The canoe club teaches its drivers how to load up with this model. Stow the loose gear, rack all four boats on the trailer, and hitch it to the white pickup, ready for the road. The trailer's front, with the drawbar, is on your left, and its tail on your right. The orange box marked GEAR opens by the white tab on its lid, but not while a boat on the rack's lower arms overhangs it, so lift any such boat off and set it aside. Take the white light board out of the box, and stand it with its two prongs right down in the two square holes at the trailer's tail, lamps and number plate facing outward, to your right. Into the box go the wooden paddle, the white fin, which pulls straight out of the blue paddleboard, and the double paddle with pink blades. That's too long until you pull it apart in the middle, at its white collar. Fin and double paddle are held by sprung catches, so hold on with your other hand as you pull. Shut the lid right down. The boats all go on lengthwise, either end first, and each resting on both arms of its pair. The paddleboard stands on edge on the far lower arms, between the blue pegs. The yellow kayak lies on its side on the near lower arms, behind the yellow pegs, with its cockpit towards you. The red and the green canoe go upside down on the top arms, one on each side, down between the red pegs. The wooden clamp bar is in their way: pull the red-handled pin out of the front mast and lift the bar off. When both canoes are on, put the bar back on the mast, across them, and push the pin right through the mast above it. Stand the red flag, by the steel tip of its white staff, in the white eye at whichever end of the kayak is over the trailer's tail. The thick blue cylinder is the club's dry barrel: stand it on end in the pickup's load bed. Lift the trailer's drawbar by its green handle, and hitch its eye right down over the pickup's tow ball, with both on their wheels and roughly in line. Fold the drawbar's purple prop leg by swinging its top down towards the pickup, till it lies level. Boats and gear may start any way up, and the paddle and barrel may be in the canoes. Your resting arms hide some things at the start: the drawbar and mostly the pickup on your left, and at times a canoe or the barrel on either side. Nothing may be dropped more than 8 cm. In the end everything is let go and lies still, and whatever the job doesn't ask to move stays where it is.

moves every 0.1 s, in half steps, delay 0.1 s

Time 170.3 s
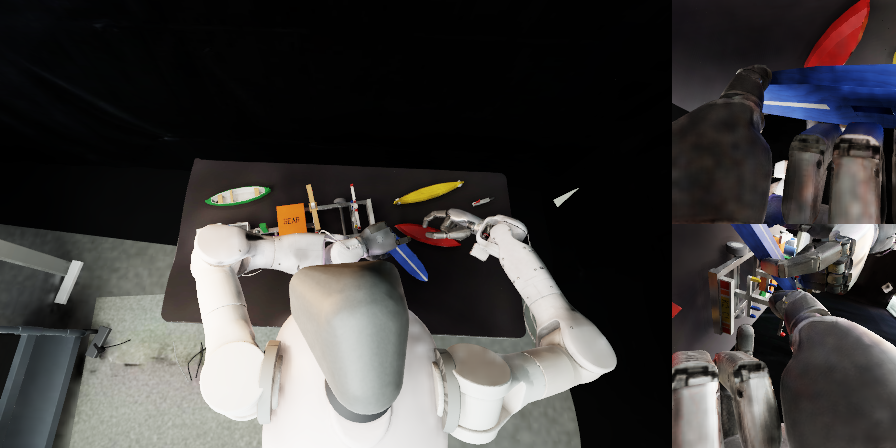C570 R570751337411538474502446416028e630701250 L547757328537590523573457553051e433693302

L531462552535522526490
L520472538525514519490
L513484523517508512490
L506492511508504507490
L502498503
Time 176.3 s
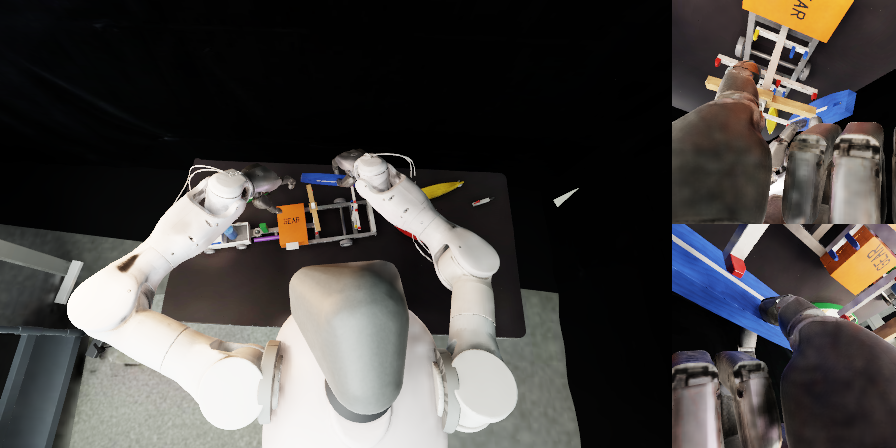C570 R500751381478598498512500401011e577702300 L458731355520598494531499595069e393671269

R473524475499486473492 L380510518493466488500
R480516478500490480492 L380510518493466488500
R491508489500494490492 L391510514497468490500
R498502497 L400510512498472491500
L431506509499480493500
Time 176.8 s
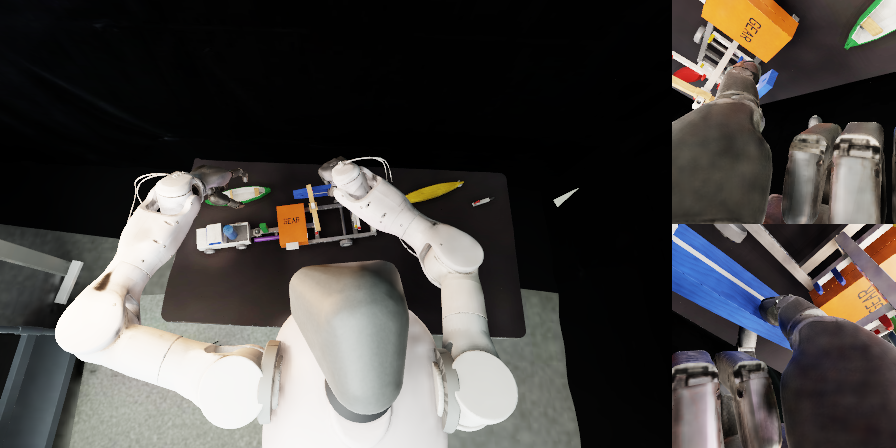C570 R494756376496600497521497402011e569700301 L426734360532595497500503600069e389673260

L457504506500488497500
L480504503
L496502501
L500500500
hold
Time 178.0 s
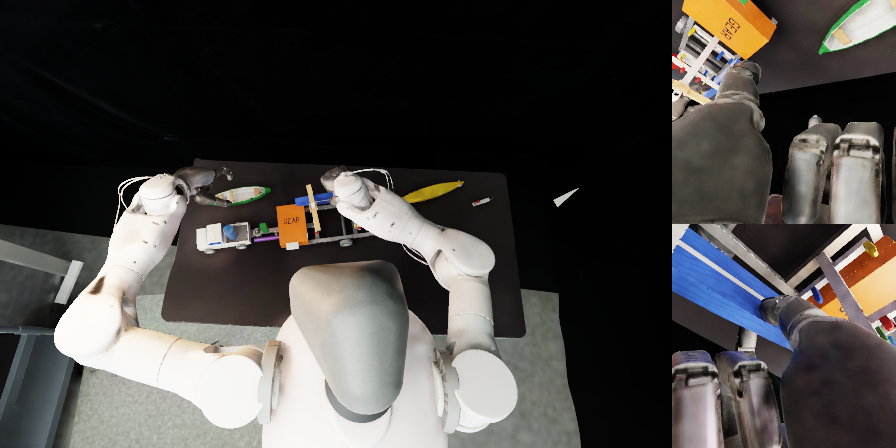C570 R496756367497600499520499402011e577703299 L418734362534594500492503600069e388673258

R504500479
R503500485
R501504492
R500510500
R500512503e495518494
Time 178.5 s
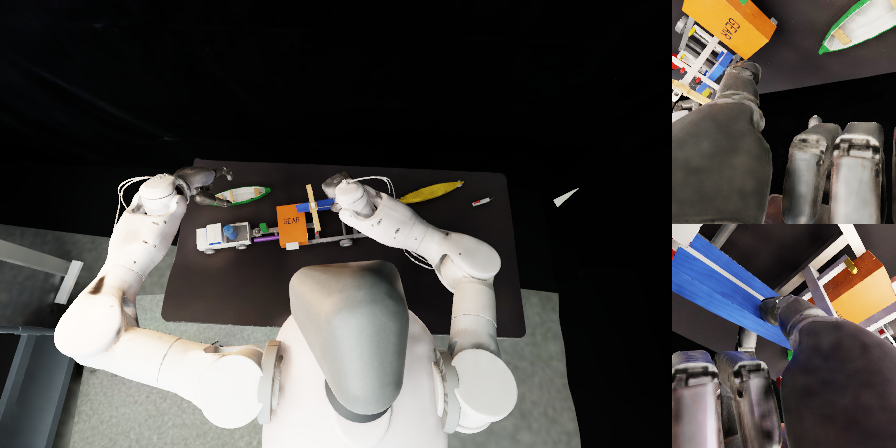C570 R497756363497600499520499402011e580705298 L418734362534594500492503600069e388673258

R497512500e495520494
R499512498
R500508500
R500504500
hold
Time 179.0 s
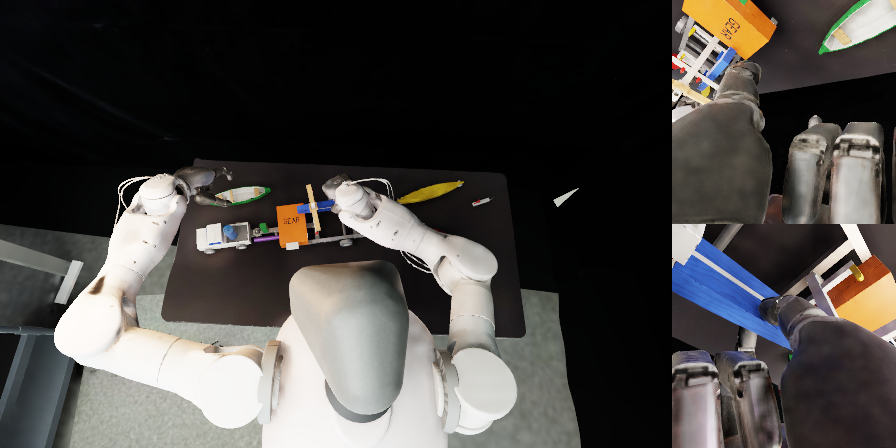C570 R497759363497600498520499402011e579708297 L418734362534594500492503600069e388673258

hold
hold
R498500501500502500528
R498500501500502500528
R499500498500500500518
hold
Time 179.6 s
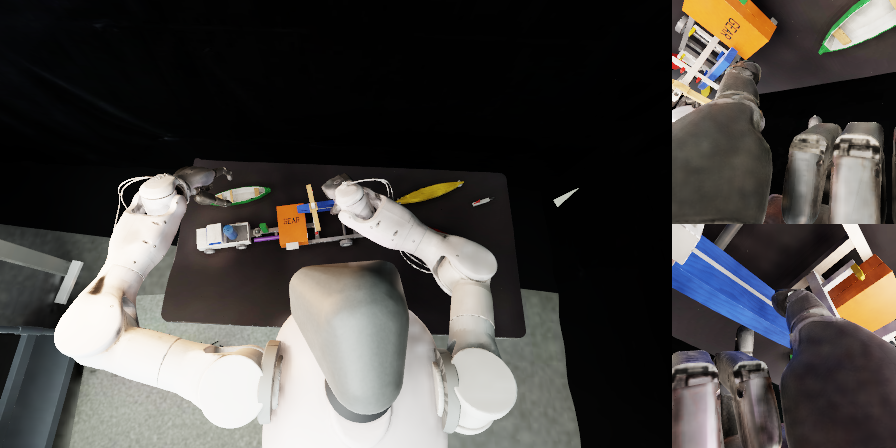C570 R497759363497600499519499402033e579708297 L418734362534594500492503600069e388673258

hold
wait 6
R500484497
R502468493
R508456494498500501521
R512450496497498502521
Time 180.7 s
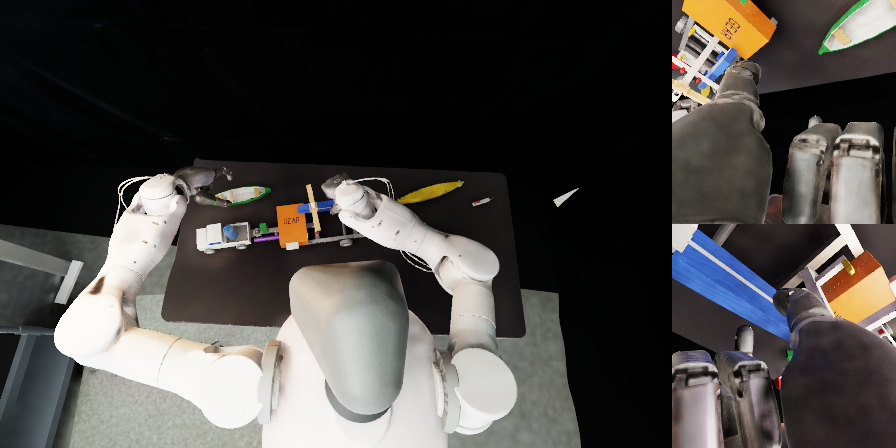C570 R497755362497600498519499402039e581706297 L418734362534594500492503600069e388673258

R530452509492498506510
R546458523486500511500
R562464533485502510500
R570466537485504507500
R570484531490506497500
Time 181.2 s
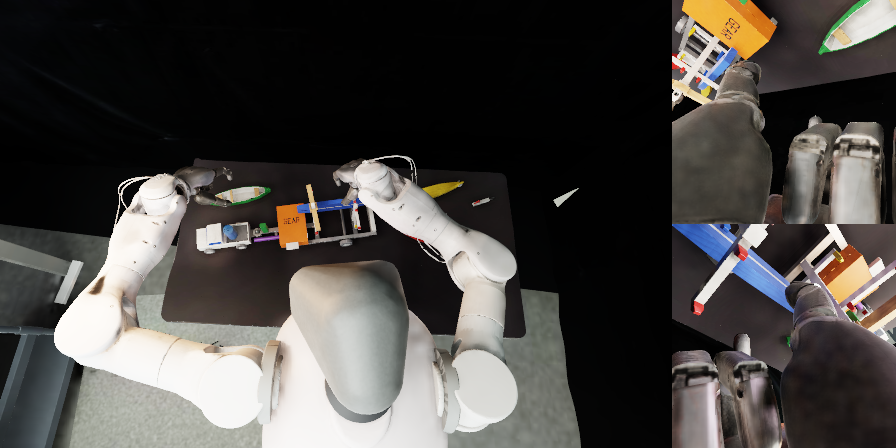C570 R508743367489599488520490403054e587700298 L418734362534594500492503600069e388673258

R564500523497504490500
R573524519503502478500e520466502
R584542520507500464500e518462501
R592552519512498457500
R592560517514498453500
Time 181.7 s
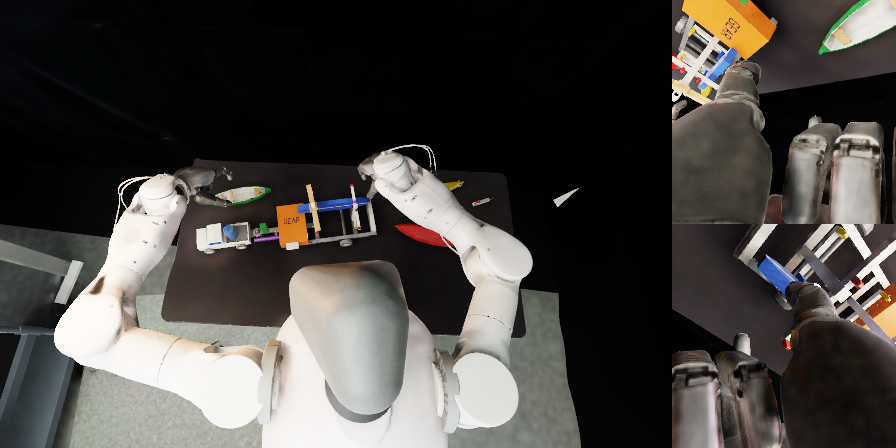C570 R529748373510599489515488402054e592693298 L418734362534594500492503600069e388673258

R595564517516496452500
R596564516519492452500
R598562515519488452500e509494498
R598560515517486454500e504494499
R592550514515486458500
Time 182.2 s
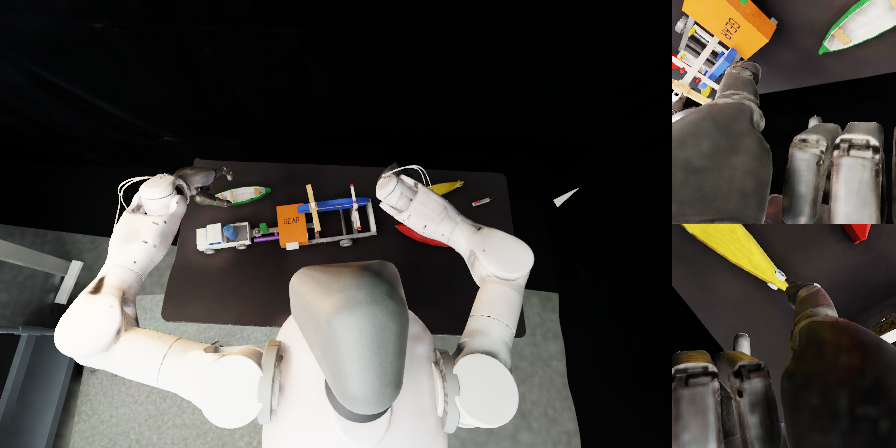C570 R555766377553584508519497402054e594693297 L418734362534594500492503600069e388673258

R583544511510486461500
R560530509507490474500
R537520504505492483500
R518508504504496492500
hold
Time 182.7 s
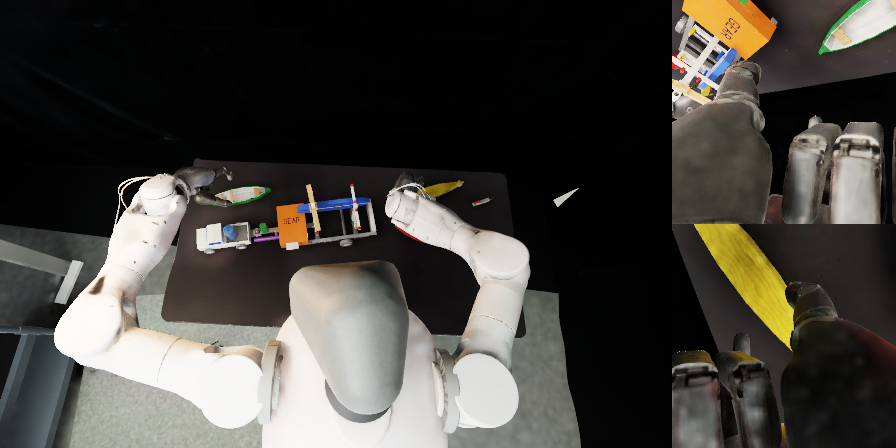C570 R571775380572567520528499404054e595694296 L418734362534594500492503600069e388673258

hold
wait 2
R500512500
R503524500
R503532500
R504534502
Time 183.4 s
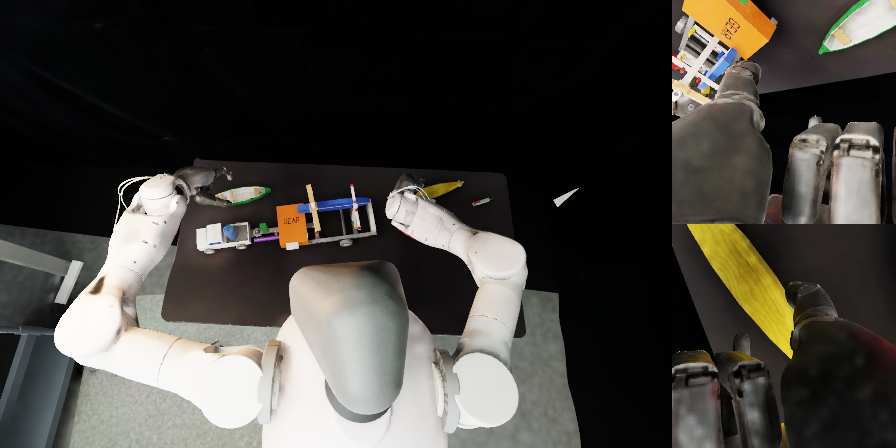C570 R572778380572567521528499404054e594696296 L418734362534594500492503600069e388673258

R501532502
R501528502
R500516500499500498468
R499504498499500498468
R502500499499500498490
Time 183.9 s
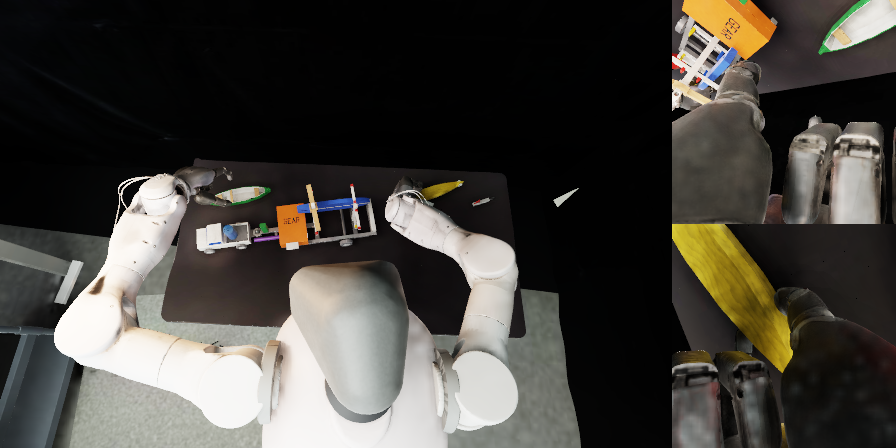C570 R572785380572566521528499404036e591700296 L418734362534594500492503600069e388673258

R502500499500500500491
R500500500500500500491
R501500502500500500491
hold
hold
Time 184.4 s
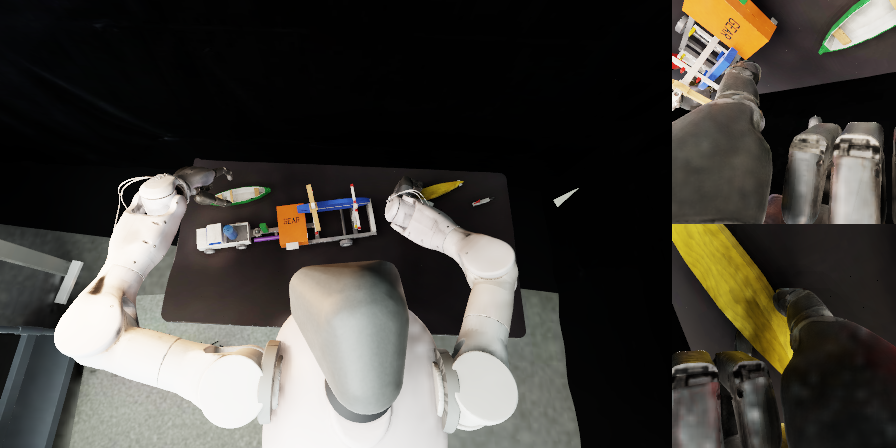C570 R573785380572566520528498404035e591699296 L418734362534594500492503600069e388673258

R500484500
R500470500
R503464500
R502466499
R501480502
R501496502
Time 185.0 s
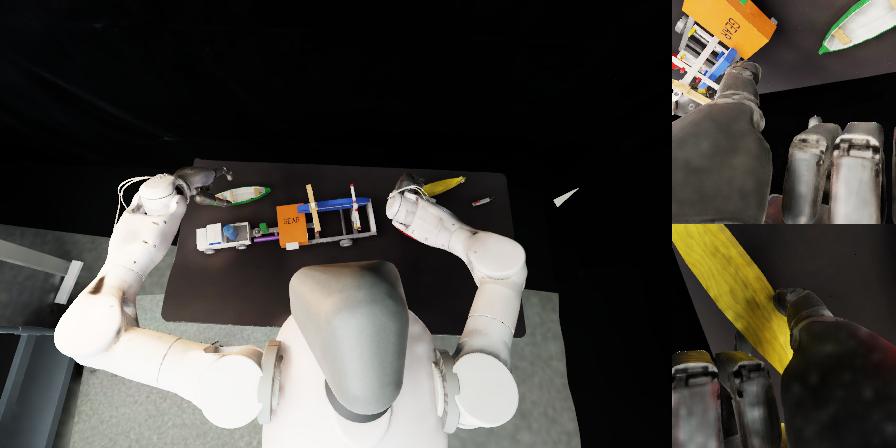C570 R572777380572566521529499404035e594696296 L418734362534594500492503600069e388673258

hold
hold
hold
R495490497498504507490 L517500502500502497488
R489480496496508514490 L532498502501502494488
R479456493491512527490 L562496507503504490500
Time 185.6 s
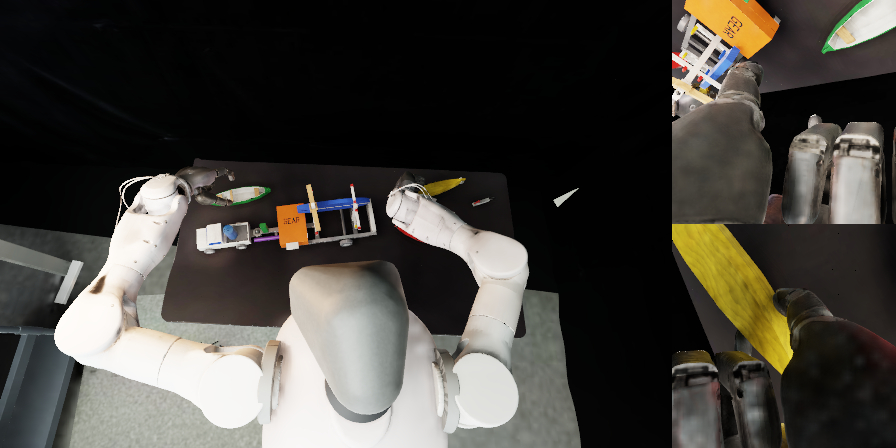C570 R572776380570569518527498404035e596694296 L420734362536593499493503600062e389674259

R471440489488514540490 L585496512504506486500
R469422489487516548490 L604496512505506483500
R465412484485516552490 L612496513502506483500
R466400489486514554490 L615496514502506483500
R467396488488512555490 L615494514502504483500
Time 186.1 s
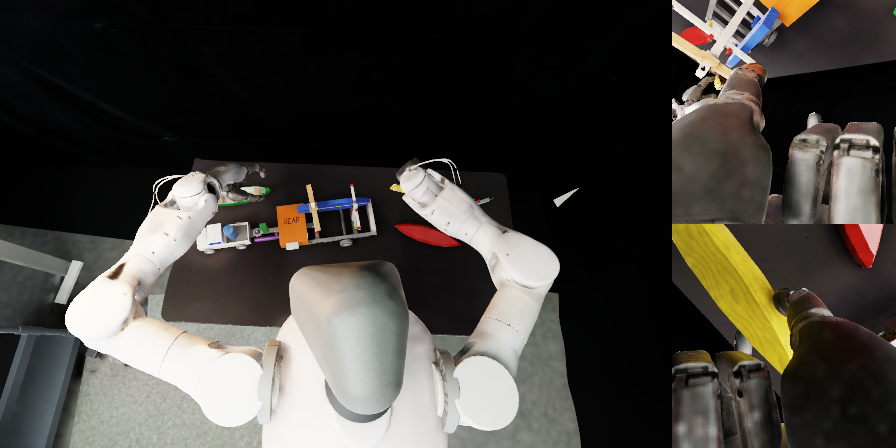C570 R562756377535594500515495401035e605687292 L446733365549587500498501600059e391674266

R470392488489510554490 L615494511500502484500
R473390488491506553490 L617494510500502484500
R476390486494504551490 L616492508499500486500
R479390486494504551490 L616492505499498486500
R483402488495502545490e522476480 L618492504497498487500
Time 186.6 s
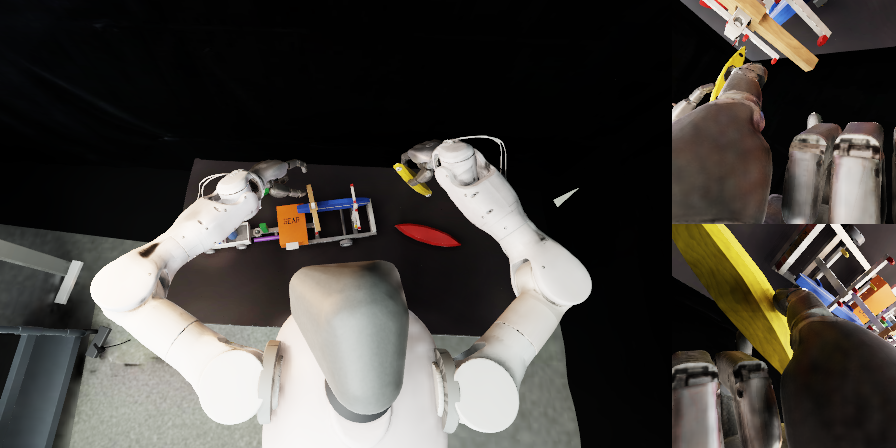C570 R554726373484598490511492401035e614682285 L477731368561579500499501600059e399676279

R489412489497500538490e519476482 L618492504497498487500
R492436493500500526490 L619490503497496487500
R495460497501500517490 L618490501494496487500
R498482497500500510490 L617490500496496485500
R500496500 L617492500499494486500
